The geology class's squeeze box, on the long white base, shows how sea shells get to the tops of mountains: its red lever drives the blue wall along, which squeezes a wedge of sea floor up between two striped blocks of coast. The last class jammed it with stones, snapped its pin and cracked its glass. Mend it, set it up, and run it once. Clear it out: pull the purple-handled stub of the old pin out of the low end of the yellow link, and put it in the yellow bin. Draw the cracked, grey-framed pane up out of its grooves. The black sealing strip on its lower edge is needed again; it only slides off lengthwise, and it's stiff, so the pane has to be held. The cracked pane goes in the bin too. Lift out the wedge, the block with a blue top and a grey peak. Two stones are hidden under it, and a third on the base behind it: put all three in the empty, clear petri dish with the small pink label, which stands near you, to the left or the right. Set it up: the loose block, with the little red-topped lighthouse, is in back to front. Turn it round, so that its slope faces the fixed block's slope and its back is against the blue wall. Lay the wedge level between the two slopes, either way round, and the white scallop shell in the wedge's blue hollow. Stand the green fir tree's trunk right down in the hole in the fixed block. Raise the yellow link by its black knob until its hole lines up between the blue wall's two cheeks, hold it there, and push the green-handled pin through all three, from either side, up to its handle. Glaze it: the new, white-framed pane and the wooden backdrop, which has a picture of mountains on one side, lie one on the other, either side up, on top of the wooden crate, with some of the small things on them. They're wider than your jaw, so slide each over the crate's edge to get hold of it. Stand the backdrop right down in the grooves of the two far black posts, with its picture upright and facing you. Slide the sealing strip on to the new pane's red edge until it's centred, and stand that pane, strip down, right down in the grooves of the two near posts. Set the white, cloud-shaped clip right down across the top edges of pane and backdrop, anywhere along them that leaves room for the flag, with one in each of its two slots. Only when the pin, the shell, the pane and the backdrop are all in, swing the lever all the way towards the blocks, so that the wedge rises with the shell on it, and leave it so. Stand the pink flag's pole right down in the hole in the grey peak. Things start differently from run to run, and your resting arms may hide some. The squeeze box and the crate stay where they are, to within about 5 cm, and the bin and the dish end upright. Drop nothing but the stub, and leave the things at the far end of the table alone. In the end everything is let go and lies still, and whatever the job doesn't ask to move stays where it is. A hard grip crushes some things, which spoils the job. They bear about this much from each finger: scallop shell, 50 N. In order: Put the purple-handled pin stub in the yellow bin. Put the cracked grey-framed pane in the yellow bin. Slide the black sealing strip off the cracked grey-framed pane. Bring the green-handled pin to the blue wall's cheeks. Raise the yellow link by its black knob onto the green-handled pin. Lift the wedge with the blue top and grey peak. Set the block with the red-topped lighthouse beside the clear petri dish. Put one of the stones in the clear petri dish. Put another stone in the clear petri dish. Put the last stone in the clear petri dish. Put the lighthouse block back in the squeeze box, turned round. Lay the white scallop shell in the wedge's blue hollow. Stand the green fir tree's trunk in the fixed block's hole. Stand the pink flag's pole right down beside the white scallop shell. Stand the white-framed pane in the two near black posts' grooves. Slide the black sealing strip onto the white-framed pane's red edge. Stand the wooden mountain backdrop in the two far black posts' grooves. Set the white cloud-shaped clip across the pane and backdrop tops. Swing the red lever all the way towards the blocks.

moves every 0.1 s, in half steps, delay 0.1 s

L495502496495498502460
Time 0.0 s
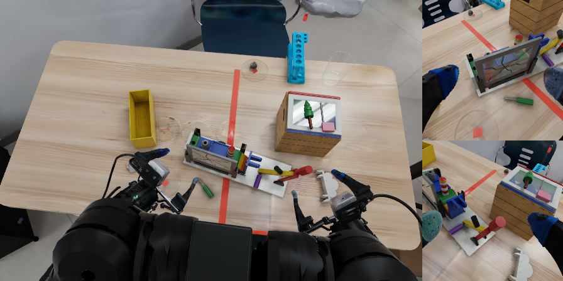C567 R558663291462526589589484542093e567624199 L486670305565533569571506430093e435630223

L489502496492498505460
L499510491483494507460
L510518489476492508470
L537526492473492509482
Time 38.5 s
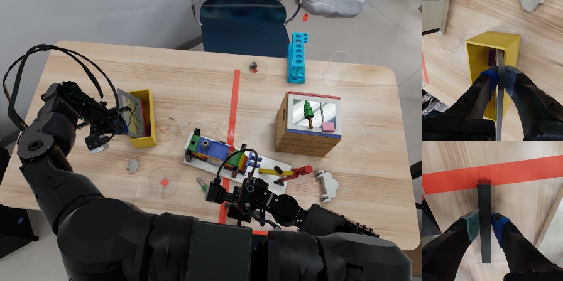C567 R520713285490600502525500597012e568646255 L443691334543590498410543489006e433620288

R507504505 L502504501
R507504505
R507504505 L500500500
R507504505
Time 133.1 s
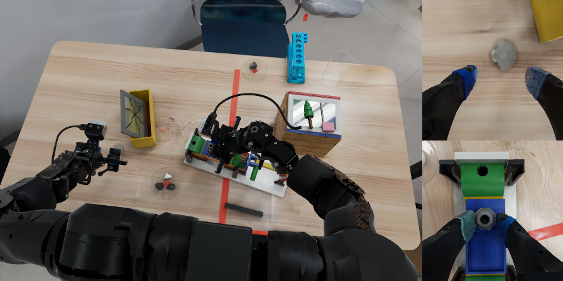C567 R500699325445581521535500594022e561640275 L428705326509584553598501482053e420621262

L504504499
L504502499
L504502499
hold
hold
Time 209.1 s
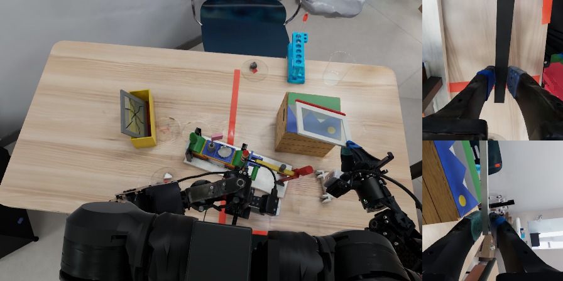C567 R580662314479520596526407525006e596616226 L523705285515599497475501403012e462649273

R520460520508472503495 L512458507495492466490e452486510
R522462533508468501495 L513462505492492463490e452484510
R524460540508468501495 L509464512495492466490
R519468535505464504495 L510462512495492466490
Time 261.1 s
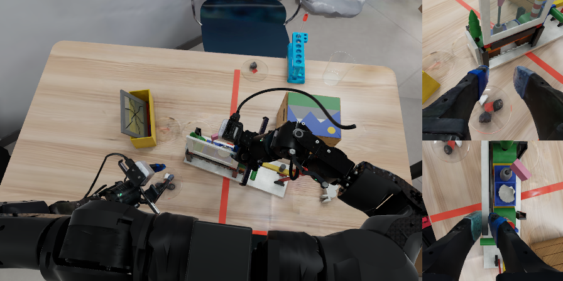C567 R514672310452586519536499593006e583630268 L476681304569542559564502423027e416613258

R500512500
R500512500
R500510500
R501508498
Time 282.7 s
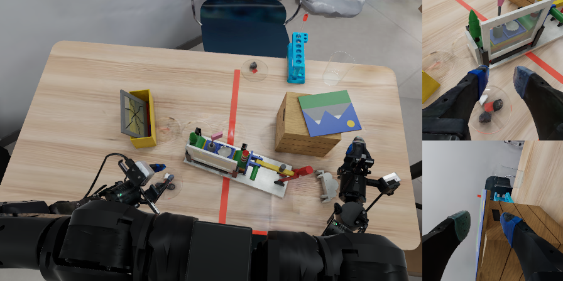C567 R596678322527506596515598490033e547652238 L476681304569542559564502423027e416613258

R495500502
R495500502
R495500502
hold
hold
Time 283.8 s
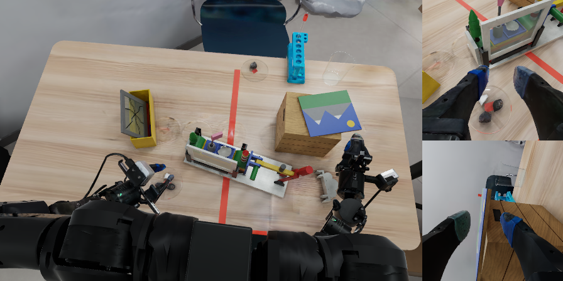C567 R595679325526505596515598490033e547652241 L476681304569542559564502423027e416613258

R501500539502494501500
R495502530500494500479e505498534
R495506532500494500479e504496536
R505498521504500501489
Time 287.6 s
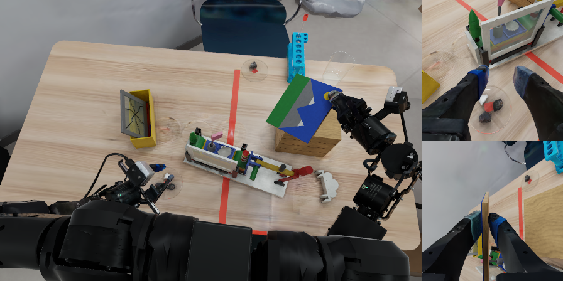C567 R568644337457526586555583502006e561650250 L476681304569542559564502423027e416613258

R439460503492462480495
R437464503495462479495
R439470503495464479495
R440486502496464477495e540470530
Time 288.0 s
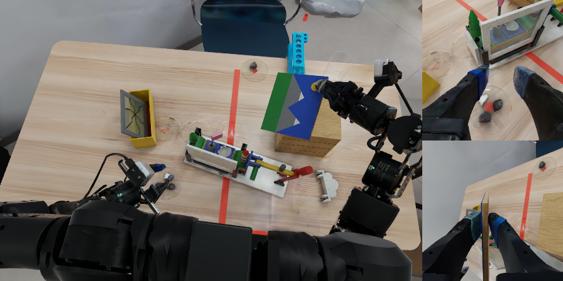C567 R557636338442536573564575513006e568646258 L476681304569542559564502423027e416613258

R442498502498466476495e541470523
R441514498499466474495
R439518497501466473495
R439522497502468471495
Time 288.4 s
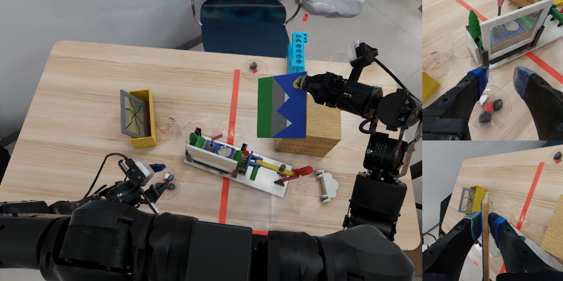C567 R547635339434547559571564528006e573641263 L476681304569542559564502423027e416613258

R439524497502468471495e515478523
R437522496503466474495e516474525
R444524497502468471495
R444524497504468472495
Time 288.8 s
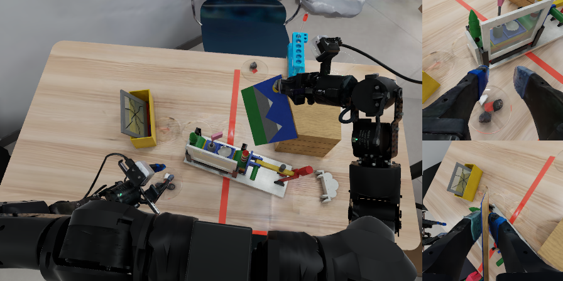C567 R536639339433559546574549545006e575637269 L476681304569542559564502423027e416613258

R440522495503468474495
R441524493501468473495e500468536
R442524496502468471495e503462539
R446524495503468469495 L499498502501498498500
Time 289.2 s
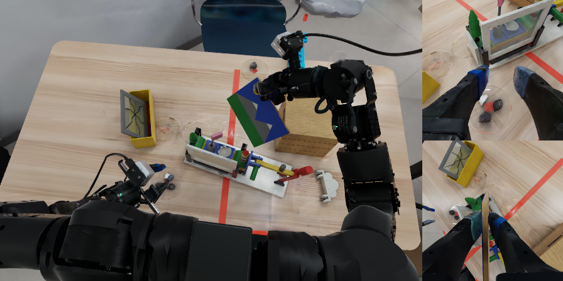C567 R525642339437570534571534562006e573633276 L476681304569542559564502423027e416613258

R448524496502468471495 L499496504503498497500
R443524494504466472495 L498492506506496496500
R446526495503468469495e477460541 L496490505506496494500
R447526494502468471495e477454541 L497490503505496493500
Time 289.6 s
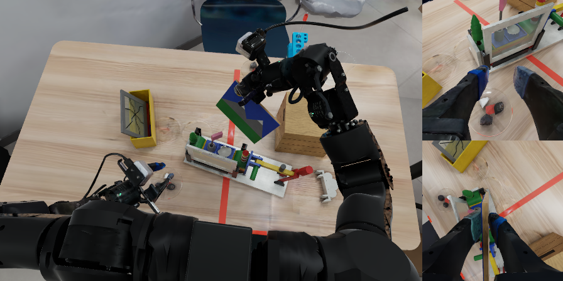C567 R515646339445580524561519577006e568627284 L476679304570539561565502424027e416613258

R450522497505470470495 L497490503505496493500
R448524496504470472495 L496488505507494492500
R449526494504468472495 L494490506507494492500
R460536494503476474495e461464526 L496490505507496492500
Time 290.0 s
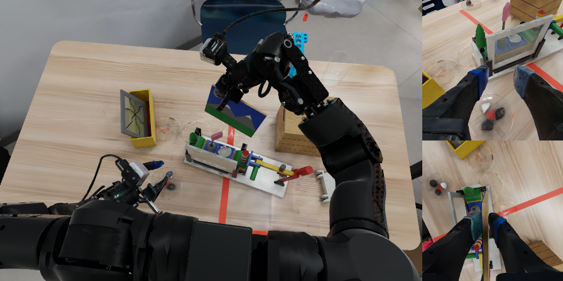C567 R504649339455588517546506589006e561620291 L476677305570532564567502426027e416613258

R462544493502480477495e467468520 L496488505507496492500
R475554493501488485495 L497490503507494492500
R483556489499494491495 L497492503505494493500
R495546490498498493495 L497496501
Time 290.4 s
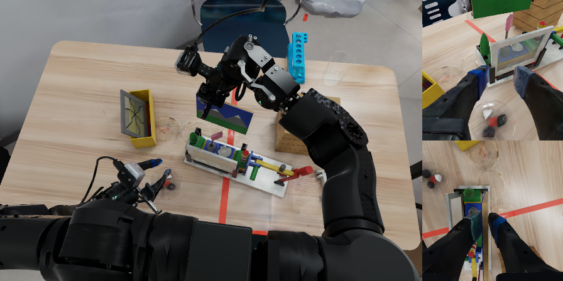C567 R497656339463592514536500593006e554617294 L475675306570525567569501428027e416614257

R500542489 L497496503503498499500
R501540492 L497498501
R503538492 L497498501503498499500
R503528492
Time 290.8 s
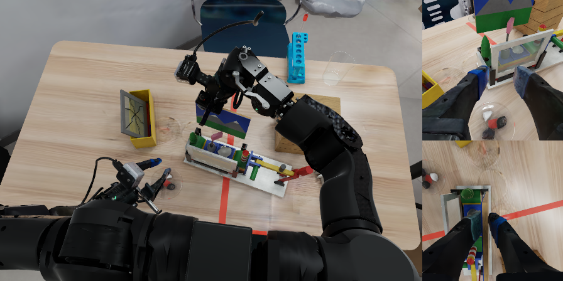C567 R496662338464592514536500593006e554619293 L475674306569524568570501429027e416614257

R503524492
R500524494
R501526492
R501522492
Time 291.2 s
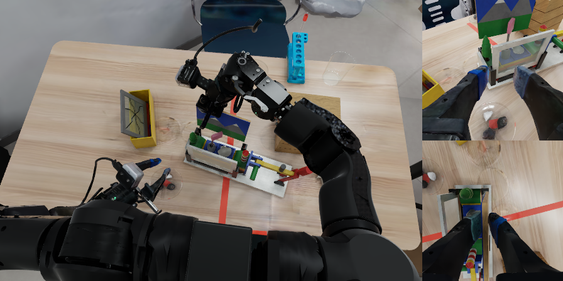C567 R496665338464592514536500593006e553620292 L475674306569523569570502429027e416614257

R501520492
R500522494
R500520494
R501518492
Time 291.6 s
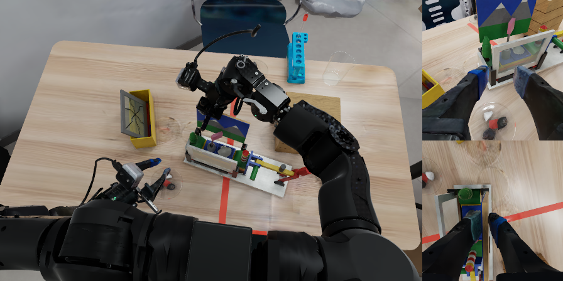C567 R496668338464592514536500593006e553621292 L475674306569523569570502429027e416614257

R500512494
R501512492
R502510494
R502510494
R502510494
R502510494
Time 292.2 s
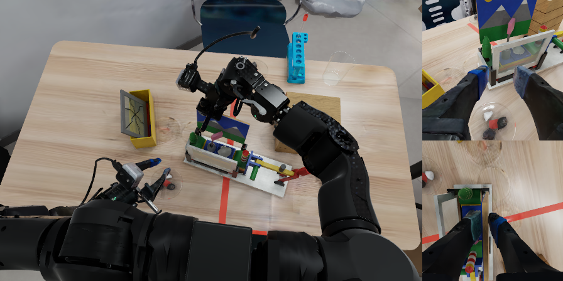C567 R496668337465593514536500593006e553621292 L475674306569523569570502429027e417614257

R499506496
R499504497
hold
hold
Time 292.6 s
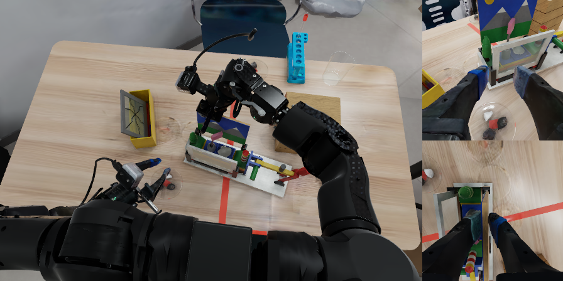C567 R496669337466593513535500594006e553621292 L475674306569523569570502429027e417614257

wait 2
R498502499
R496502499
R496504499
R498508499
R501510498
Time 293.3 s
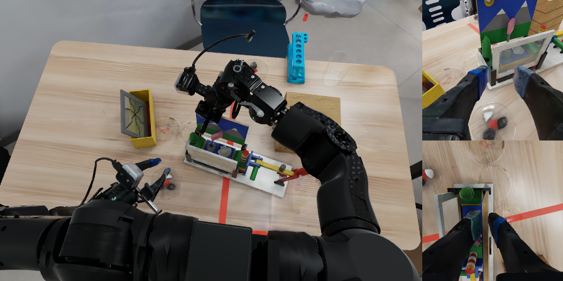C567 R496670337466593513535500594006e552622292 L475674306569523569570502429027e417614257

R499512497
R500512500
R500512500
R500512500
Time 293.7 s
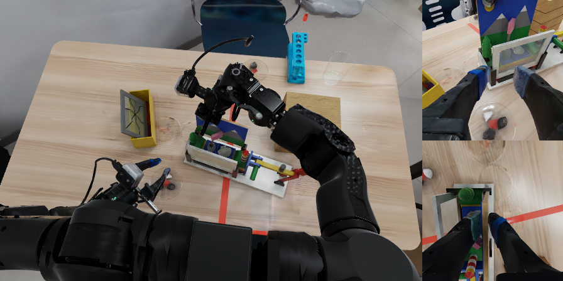C567 R496672336466593513535500594006e552623291 L475674306569523569570502429027e417614257

R500510500e494514494
R500508500e494512494
R497500501
R499496504
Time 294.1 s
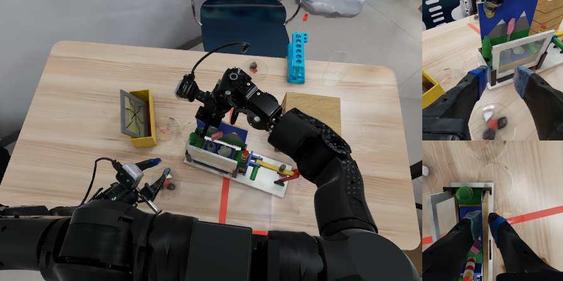C567 R496675336467593513534499594006e551624291 L475674306569523569570502429027e417614257

R499496504
R497494501
R497494501
R499494502
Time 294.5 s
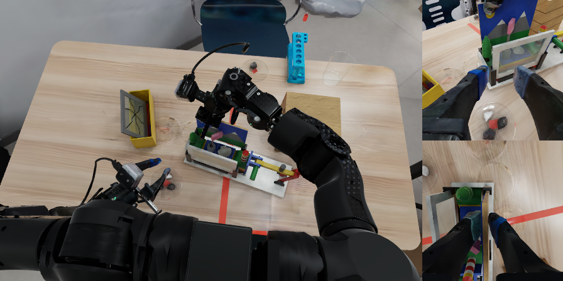C567 R496675336467593513534499594006e551624291 L475674306569523569570502429027e417614257

R499494504
R499496502
hold
hold
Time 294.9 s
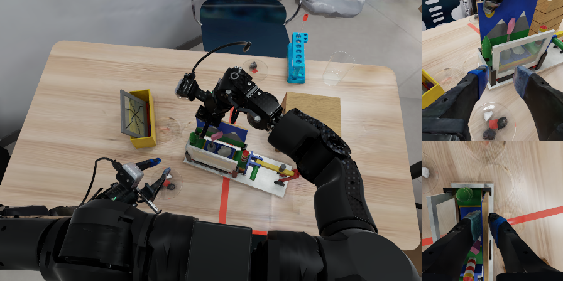C567 R496675336466593513535499594006e551625291 L475674306569523569570502429027e417614257

hold
R497500501
R499504502
R502510501
R501516498
R501514498
R499516497
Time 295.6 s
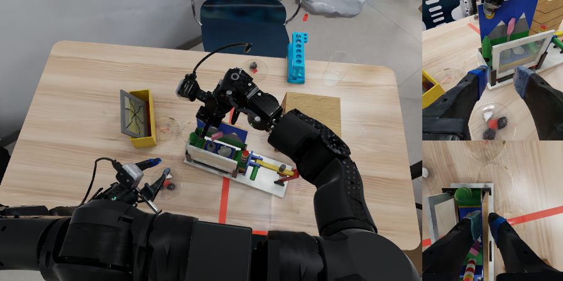C567 R496676336466593513536500593006e551625290 L475674306569523569570502429027e417614257

R499518497
R499518497
R499518497
R499520497
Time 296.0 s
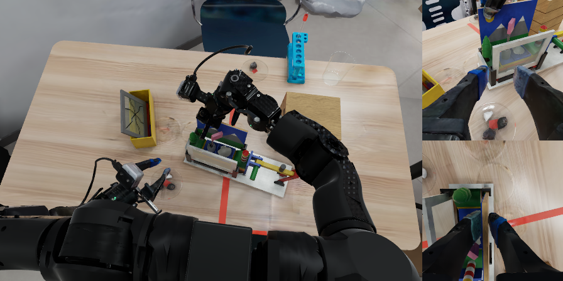C567 R496678337465593513536500593006e550626290 L475674306569523569570502429027e417614257

R499520497
R499520497
R499522497
R498520495
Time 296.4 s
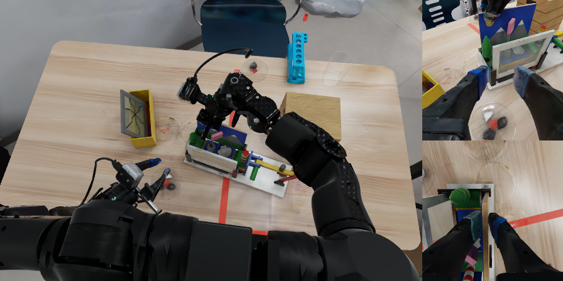C567 R496681337465593513536501593006e550626290 L475674306569523569570502429027e417614257

R499520496
R499522496
R498520495
R499520496
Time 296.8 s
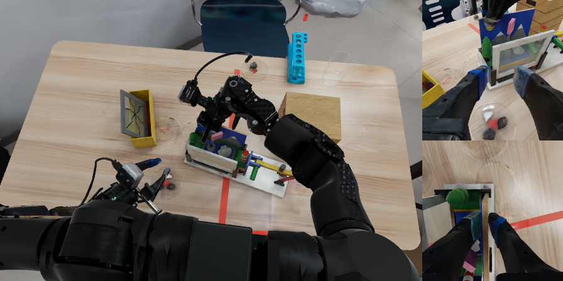C567 R496683337465593513536500593006e549627289 L475674306569523569570502429027e417614257

R499522496
R499520496
R499516496
R499516496
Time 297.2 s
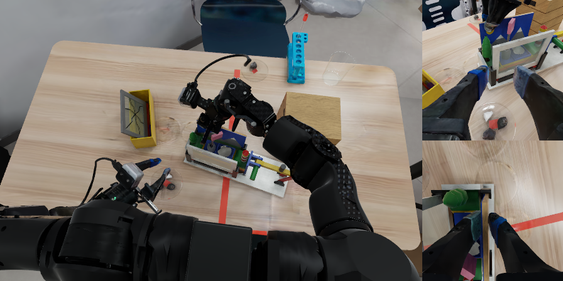C567 R496685337465593513536500593006e548627289 L475674306569523569570502429027e417614257

R499514496
R499510496
R499508496
R499508496
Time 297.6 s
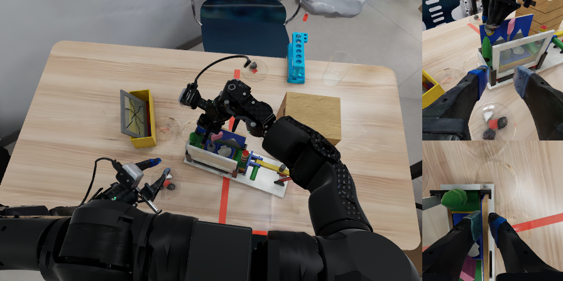C567 R496686337465593513536500593006e548628289 L475674306569523569570502429027e417614257

R499508496
R499508496
R499506497
R501504498
hold
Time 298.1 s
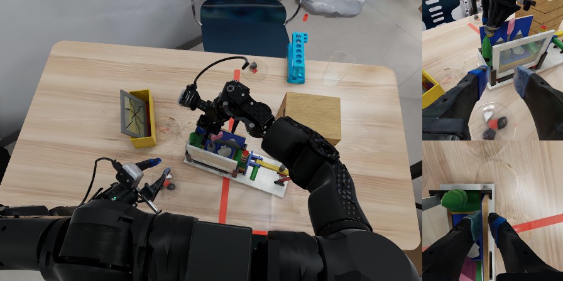C567 R496687336466593513535500594006e548628289 L475674306569523569570502429028e417614257

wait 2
R502500501500500500514
R502500501500500500509
R502500501500500500505
hold
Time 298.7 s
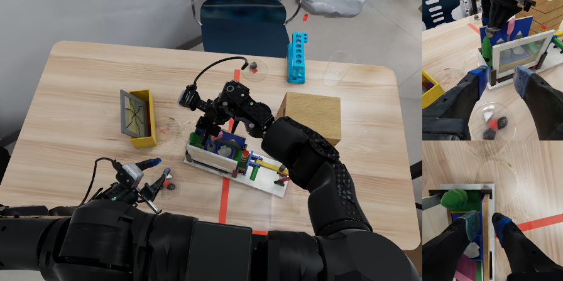C567 R496687336466593513535500594015e548628289 L475674306569523569570502429028e417614257

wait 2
R501488503
R501474503
R503454503
R506436506501504503500
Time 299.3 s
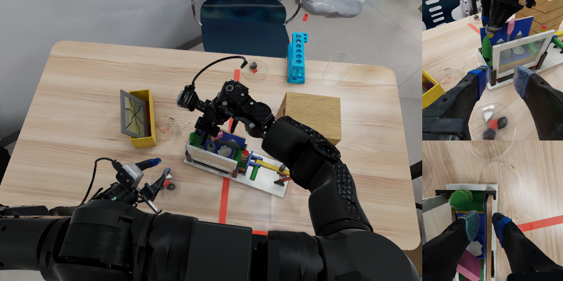C567 R495685335466593512533500594015e549627289 L475674306569523569570502429028e417614257

R523432502501506509540
R539436493500508513540
R560456486501512509529
R561468479503514510511
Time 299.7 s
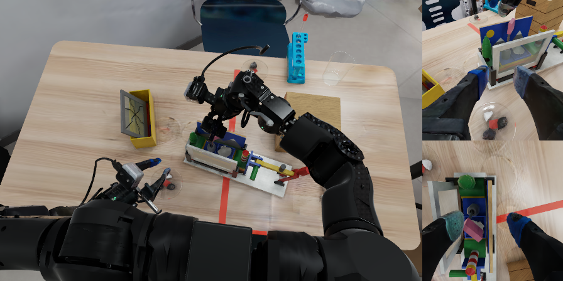C567 R502674334464592513537501593051e559626288 L475674306569523569570502429028e417614257

R559480472502514507500
R559482472504518506500
R560484471505520504500
R563486467505520504500
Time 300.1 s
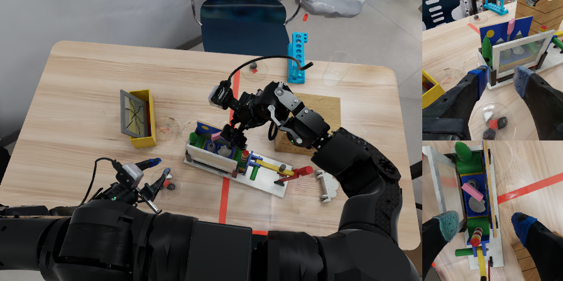C567 R514671327463591518546501589057e572627281 L475674306569523569570502429028e417614257

R538488484503512503500
R538486484505512504500
R549484477507518505500
R568488471506522502500
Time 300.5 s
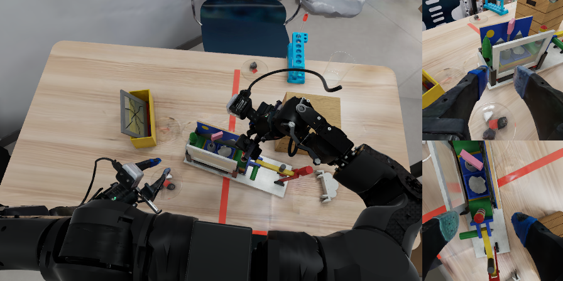C567 R524671321464591523554500584057e582627272 L475674306569523569570502429028e417614257

R563486472506520502500
R561484471507520505500
R562484469507522505500
R538488484504514501500
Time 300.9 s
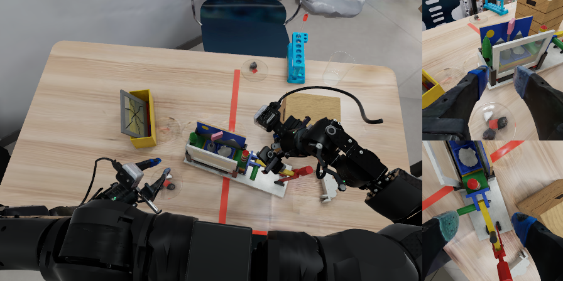C567 R537670314467590530566499576057e592623260 L475674306569523569570502429028e417614257

R538490484504512501500
R549490475508516503500
R571494468508522501500
R562498465509520503500
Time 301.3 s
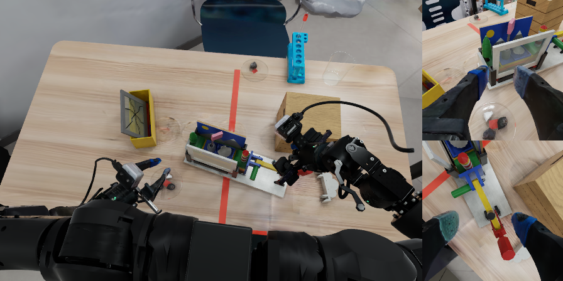C567 R546670307469588535573498568057e597616250 L475674306569523569570502429028e417614257

R560504462509520503500
R557508459509520505500
R537506475503512503500
R536520471501512503500
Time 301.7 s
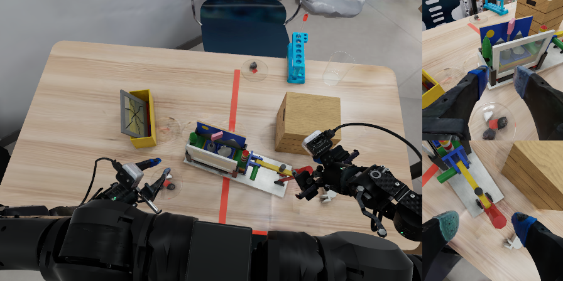C567 R557670301471584546582496558057e601602239 L475674306569523569570502429028e417614257

R546528472507518505500
R565538462502522501500
R558546474504524501500
R555556484504526501500
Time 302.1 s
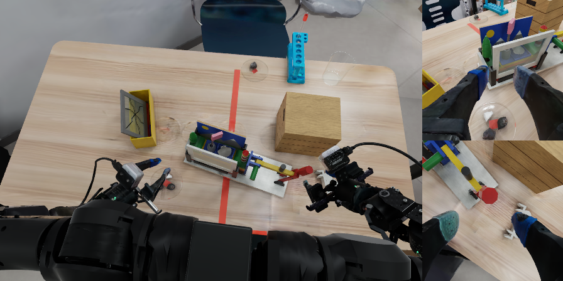C567 R565675296474581553588497548057e601596237 L475674306569523569570502429028e417614257

R549556488501522503500
R543558492501522503500
R548560498502524501500
R546562496501524503500
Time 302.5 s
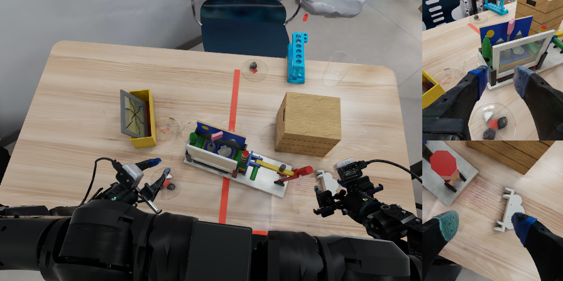C567 R575686295481579559595498532057e601601238 L475674306569523569570502429028e417614257

R531538496500516500500
R527534497500512500500
R527534501502514501500
R529538496500514500500e493534491
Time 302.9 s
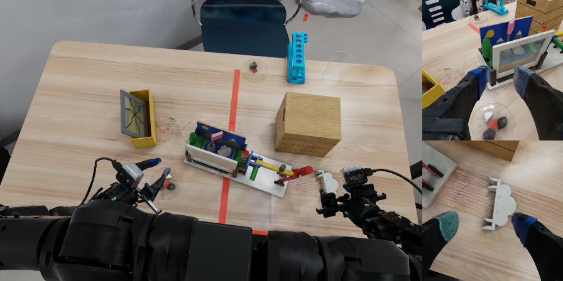C567 R582694295488578562598498521057e600607238 L475674306569523569570502429028e417614257

R520530497502510501500e491530488
R519518511504510499500
R519510513504508499500
R514506514504506501500
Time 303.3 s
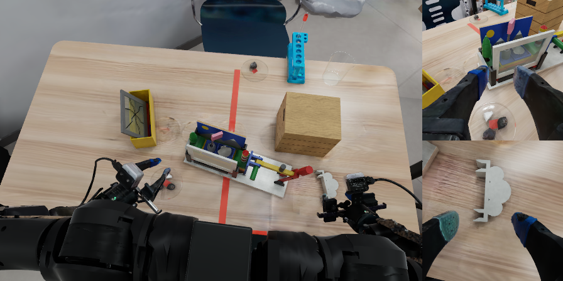C567 R585701292492579561599499514057e599612237 L475674306569523569570502429028e417614257

R514506514504506501500
R514504516506508500500
R514504516506508500500
R512506513504506499500
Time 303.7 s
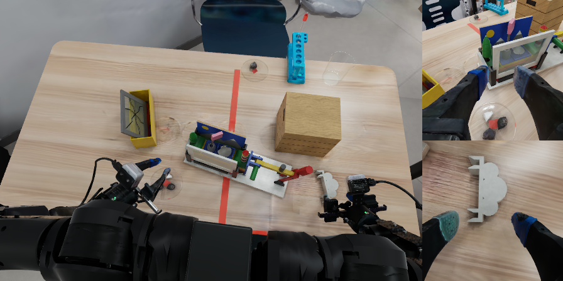C567 R587703292493578562599500511057e598615237 L475674306569523569570502429028e417614257

R512502513504504499500
R506496513
R505492515
R503492514
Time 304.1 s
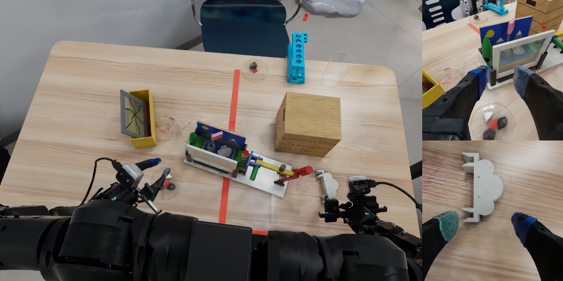C567 R588705292494578562600500510057e598616237 L475674306569523569570502429028e417614257

R503492514
R503492514
R503496510
R502498505
hold
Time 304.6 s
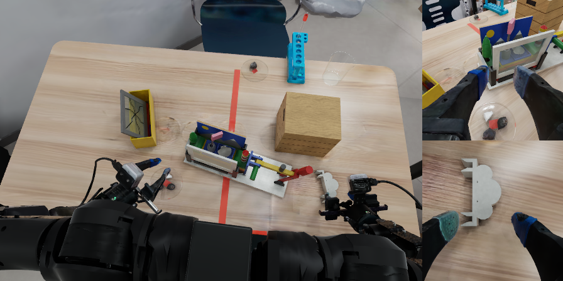C567 R588704293495577563600499509057e598616237 L475674306569523569570502429028e417614257

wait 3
R501502509497500501500
R500504517494500500500
R501514528492500499500
R499520532494500500500
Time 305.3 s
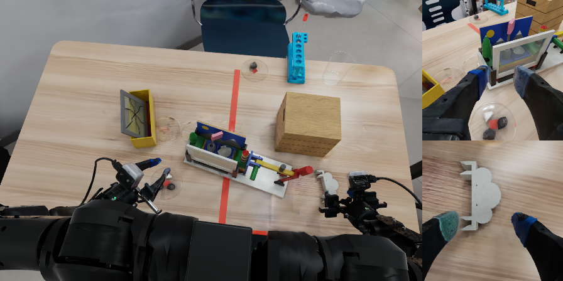C567 R588705295494579561600500509057e598617238 L475674306569523569570502429028e417614257

R498516523496500499500
R501514515
R502516511496498499500
R500516511
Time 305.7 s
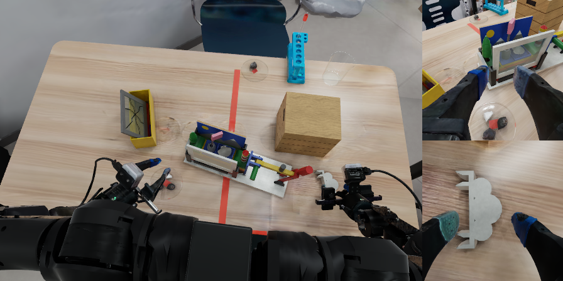C567 R588708300495581559600501508057e596621240 L475674306569523569570502429028e417614257

R499514508
R498514506
R498514506
R500514506
